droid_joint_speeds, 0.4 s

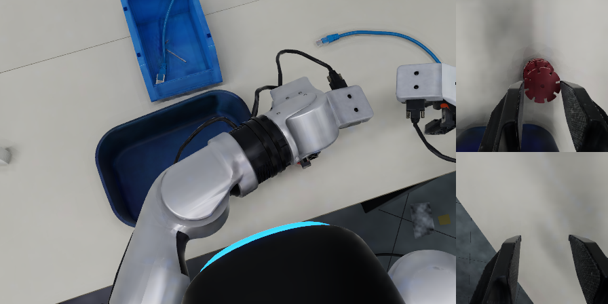R joints -89 -103 106 2 34 17 60, 212 -339 69, 4 9 -99, 89 -45 -1, 41. L joints -103 -15 -73 46 -48 69 -38, 235 -152 58, -1 -24 -97, -100 -1 1, 30. Camera 75 26 693, 28 -10 -96, -32 -95 0

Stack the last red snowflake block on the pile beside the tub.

[0.00, 0.00, 0.00, 0.00, 0.00, 0.00, 0.00, 0.52, 0.07, -0.08, -0.05, 0.13, 0.04, -0.09, 0.00, 0.69]
